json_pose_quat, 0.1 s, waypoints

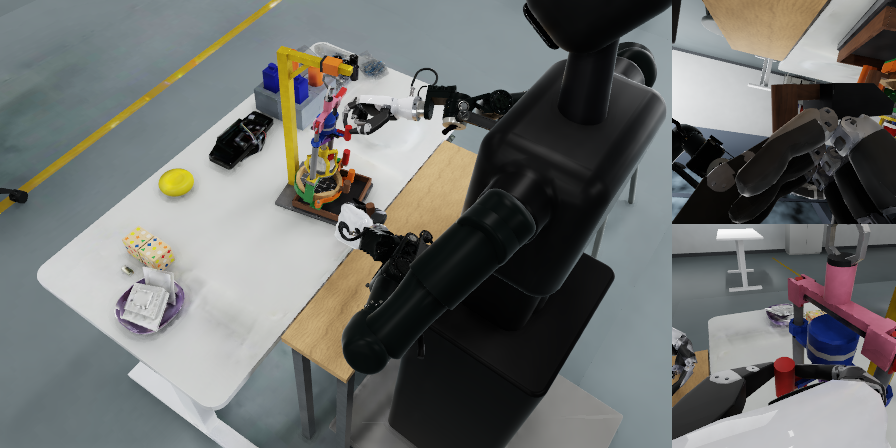R 461 -1 259, 24 95 -21, 97 -24 0, 15, tips -15 126 190, -16 169 200, -26 128 150, -48 134 143, -69 139 137. L 317 87 164, 19 -95 -24, 95 24 -20, 19, tips 57 136 191, 60 178 200, 60 135 146, 80 139 136, 101 145 128. Camera -145 775 1143, 40 -48 -78, -77 -64 0
{"right": {"position": [0.461, -0.001, 0.259], "rotation": [0.385, -0.613, -0.479, -0.496], "gripper": 0.015, "thumb": [-0.015, 0.126, 0.190], "index": [-0.016, 0.169, 0.200], "middle": [-0.026, 0.128, 0.150], "ring": [-0.048, 0.134, 0.143], "little": [-0.069, 0.139, 0.137]}, "left": {"position": [0.317, 0.087, 0.164], "rotation": [0.432, 0.435, 0.658, -0.439], "gripper": 0.019, "thumb": [0.057, 0.136, 0.191], "index": [0.060, 0.178, 0.200], "middle": [0.060, 0.135, 0.146], "ring": [0.080, 0.139, 0.136], "little": [0.101, 0.145, 0.128]}}

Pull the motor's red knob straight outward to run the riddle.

{"right": {"position": [0.452, -0.004, 0.254], "rotation": [0.388, -0.616, -0.477, -0.492], "gripper": 0.000}, "left": {"position": [0.318, 0.088, 0.164], "rotation": [0.432, 0.435, 0.658, -0.438], "gripper": 0.000, "index": [0.060, 0.177, 0.200]}}
